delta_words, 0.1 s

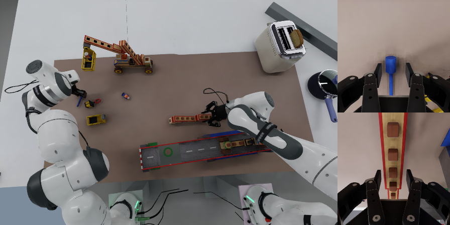R 208 863 176, -57 82 -4, 8 1 -100, 47. L -529 910 321, 1 100 0, 97 -1 -26, 43. Camera 934, 1 97 23, 100 -1 0

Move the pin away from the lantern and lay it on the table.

R open 1 L left 2 down 6 away 4 tipaway 0 open 1
